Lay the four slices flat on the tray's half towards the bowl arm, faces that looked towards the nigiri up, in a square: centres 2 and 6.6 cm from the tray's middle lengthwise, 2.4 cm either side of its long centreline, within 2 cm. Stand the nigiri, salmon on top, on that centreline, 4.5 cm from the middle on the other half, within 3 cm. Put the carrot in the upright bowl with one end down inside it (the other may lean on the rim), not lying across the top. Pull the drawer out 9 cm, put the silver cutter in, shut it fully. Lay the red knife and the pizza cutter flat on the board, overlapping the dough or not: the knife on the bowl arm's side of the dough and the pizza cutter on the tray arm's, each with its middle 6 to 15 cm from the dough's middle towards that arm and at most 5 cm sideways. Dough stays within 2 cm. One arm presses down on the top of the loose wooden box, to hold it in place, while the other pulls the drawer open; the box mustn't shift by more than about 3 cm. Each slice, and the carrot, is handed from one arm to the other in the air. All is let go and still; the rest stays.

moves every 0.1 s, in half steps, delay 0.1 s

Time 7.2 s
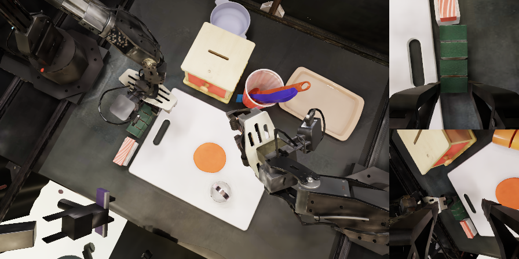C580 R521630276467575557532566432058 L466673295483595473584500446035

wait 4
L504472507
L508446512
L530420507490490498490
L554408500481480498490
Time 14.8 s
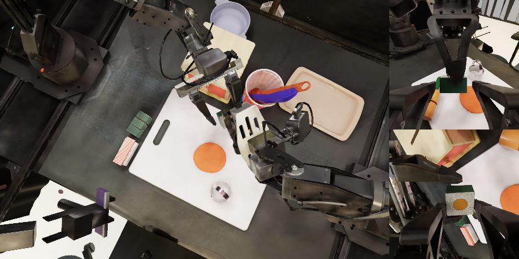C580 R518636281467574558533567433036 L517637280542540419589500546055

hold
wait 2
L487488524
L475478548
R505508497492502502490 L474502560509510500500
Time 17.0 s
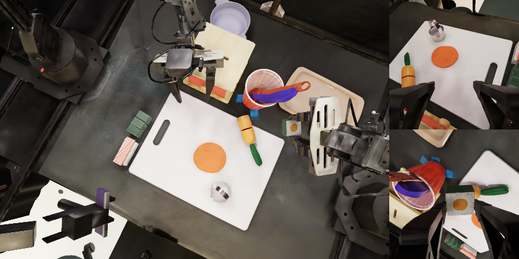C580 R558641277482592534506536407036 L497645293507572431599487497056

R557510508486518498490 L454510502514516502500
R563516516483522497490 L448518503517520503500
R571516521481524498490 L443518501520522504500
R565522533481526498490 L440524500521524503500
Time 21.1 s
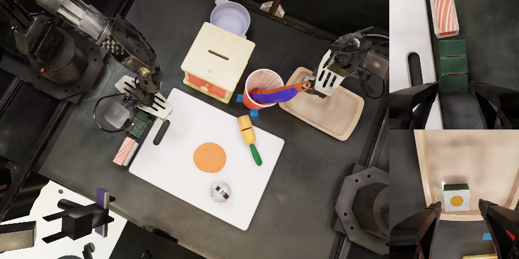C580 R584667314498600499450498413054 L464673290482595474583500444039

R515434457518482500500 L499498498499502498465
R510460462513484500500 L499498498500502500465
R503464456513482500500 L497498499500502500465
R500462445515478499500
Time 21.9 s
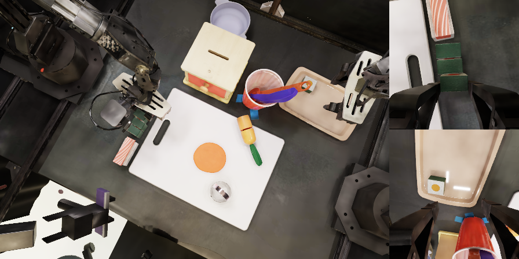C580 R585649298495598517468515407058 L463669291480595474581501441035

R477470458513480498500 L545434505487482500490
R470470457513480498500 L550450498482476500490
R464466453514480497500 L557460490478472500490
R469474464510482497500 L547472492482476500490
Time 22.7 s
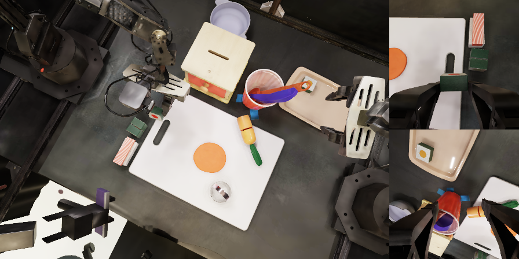C580 R574636283490594532487531406058 L476656289488587452593492464035

R448472472514480497500 L557474490476472501490
R451474477513482500500 L550478493482476500490
R443474479515480499500 L552476492479476499490
R435472481517480498500 L559472489476472501490
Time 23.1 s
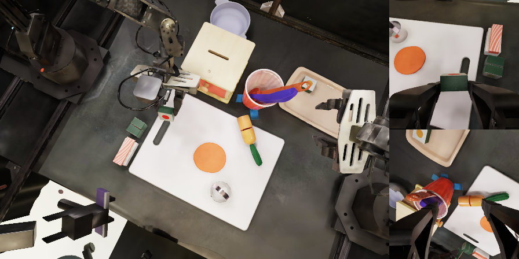C580 R567633278487592538496537407058 L482653287495581441597490477035

R445478483513482498500 L548478494482478500490
R442480486514482497500 L552476497480474501490
R432480489517480498500 L558474492476470501490
R412480483520474499500 L569468491471466501490
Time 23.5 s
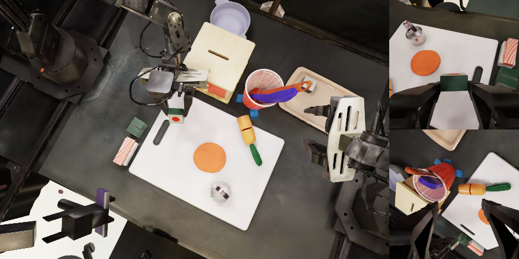C580 R558629275484589544504545411058 L489650285502573432599489492035

R406480486521472501500 L572466492471464501490
R434486492515482499500 L553474494479476499490
R433490495515482499500 L552474497481476498490
R422490496517480498500 L560470495478472500490
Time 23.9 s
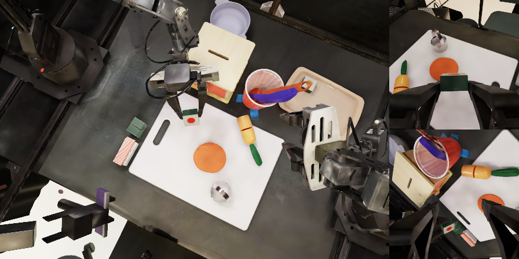C580 R546627273479584549515553417058 L497646283514563424599490510035

R436490496513482500500 L550474498482476500490
R431492496513482500500 L552472497480476501490
R427492500516480501500 L556470497478474500490
R435494499513482500500 L550474498481476498490
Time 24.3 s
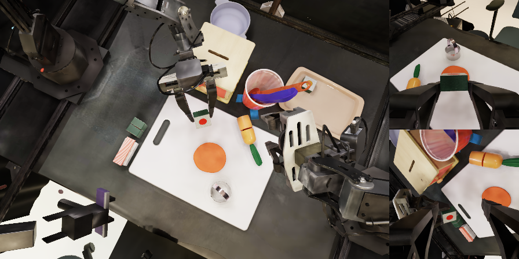C580 R536626273474581553523559422058 L504643281524555420597493524035

R440498500512484501500 L547476499484478499490
R446500504512488501500 L542476499484480499490
R449500505510488502500 L539478499484482499490
R454498502509490500500 L536478500486484498490
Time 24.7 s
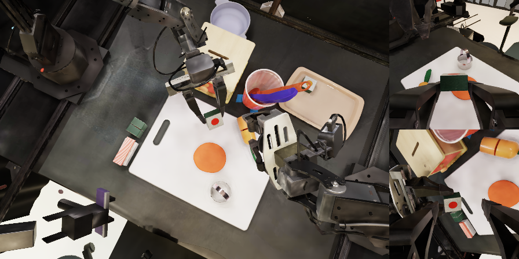C580 R527627274470577556528563428058 L510640280534547418593496536035

R465498502507492501500 L528482502490488498490
R472500502505494502500 L522486500493492499490
R478502506504494500500 L521488501495494498490
R479504508504494500500 L520486499495494498490
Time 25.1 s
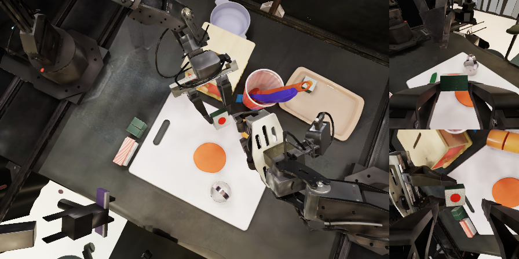C580 R523628275469576557530565430058 L514639280538543418591499542035

R480504510 L521484498494494496490
R482506513 L519484497492494497490
R486502512 L517484498495496498490
R489498510 L513486498
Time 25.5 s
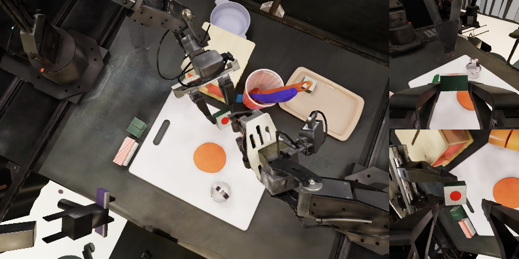C580 R521630275468576557532565431058 L515639280541541418589500545035

R489494505 L513486498
R491494504 L511488499
R491492504 L511488499
R491492504 L506492499
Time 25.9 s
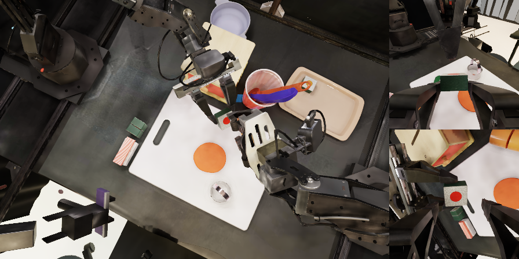C580 R521631276468576557532565431058 L516638280541541418589500545035

R495494503 L504494500
R496496502 L503496501
hold
hold
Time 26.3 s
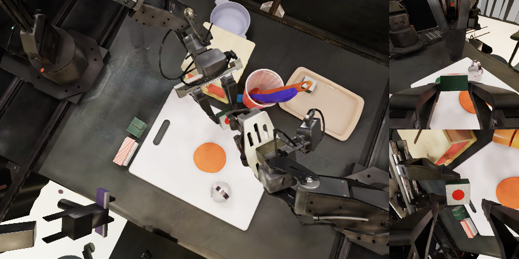C580 R520630276467575558532566432058 L517637280542540418589500545035

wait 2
R495510509
R491524518498498501500
R488530526
R489532528498498501500
R495522516
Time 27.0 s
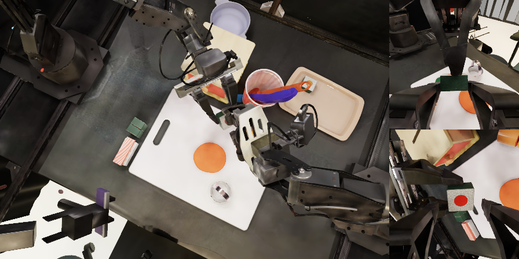C580 R518633280466575557531566432058 L517637280542540418589500545035

R498512505
R502506499
R504504498
R504506498499498498460
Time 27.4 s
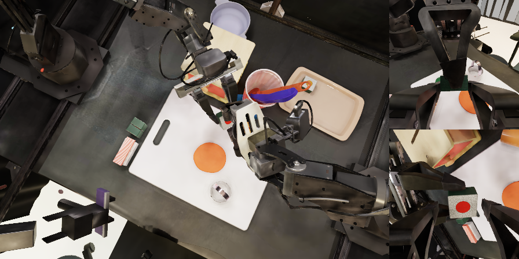C580 R517635281466575556531566431058 L517637280542540418589500545035

R504506498499498498460
R504504498500500500460
R502500499500500500466
R500500500500500500466
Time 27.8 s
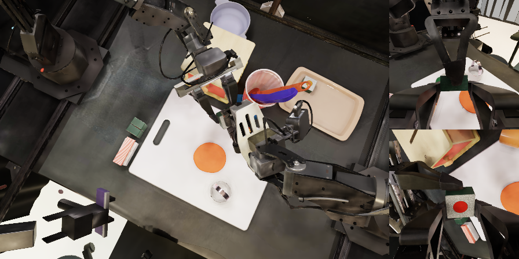C580 R518635281466575556532565432036 L517637280542540418589500545035

R502500499500500500466
L499502498500500500523
L499500498500500500523
L499500498500500500519
hold
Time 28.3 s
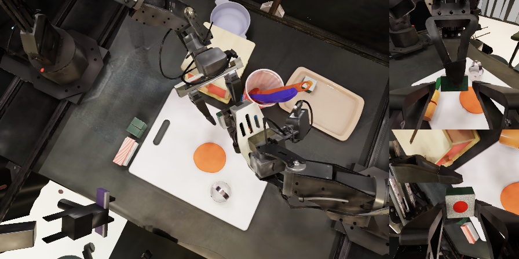C580 R518636281466575556532565432036 L517637280542540418589500546055

hold
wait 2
L488490521
L477482545
R529496490496506500490 L474488562506506499500
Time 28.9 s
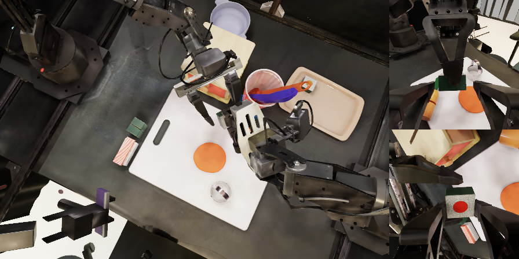C580 R518635281466575556532566432036 L516637281541540418589500545057

R556492483489512501490 L475504568514514497500
R558490483489514501490 L482512554515514499500
R564492484487516500490 L482512536515516499500
R573498484486518498490 L479516521517518498500
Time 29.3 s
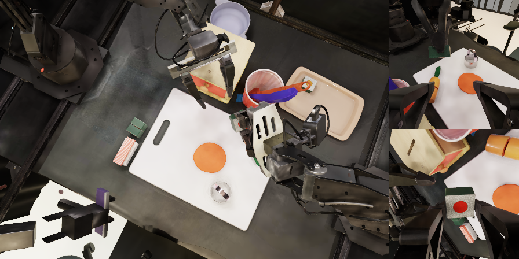C580 R526634279469578554528562427036 L512638290535546418592497538057

R582496485484520499490 L478522518519520497500
R560500491487516497490 L485516514514514497500
R562502494486516498490 L482518513513514500500
R571508494483518497490 L475520512517518498500
